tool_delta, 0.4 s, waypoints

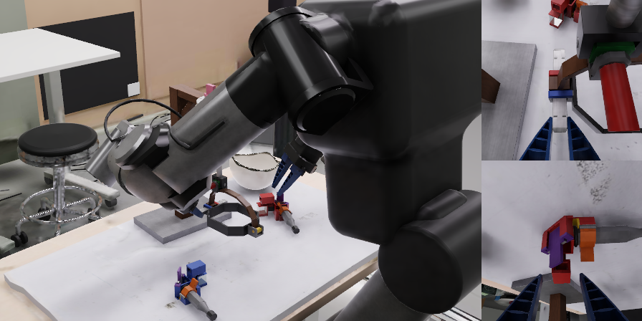R 91 695 1450, -53 84 -12, 24 1 -97, 39. L -98 679 1283, 50 71 50, 71 0 -70, 14. Camera 768, 0 40 92, 100 0 0

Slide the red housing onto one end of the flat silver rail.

R499501526500500499501 L500500500500500500486
